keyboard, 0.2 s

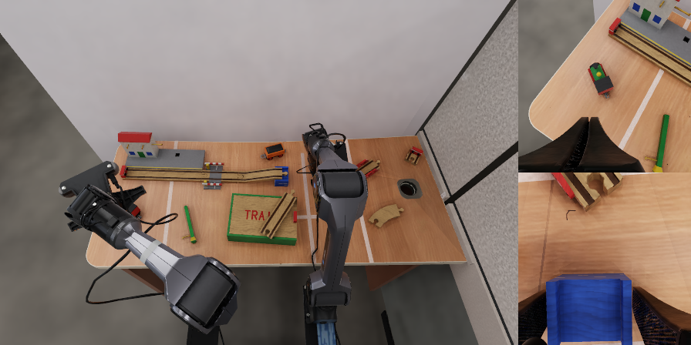R 206 901 508, 25 97 0, -2 1 -100, 67. L -348 702 312, -26 88 39, 83 0 56, 1. Camera 921, 0 86 50, 100 0 0

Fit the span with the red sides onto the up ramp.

R> a1 r2
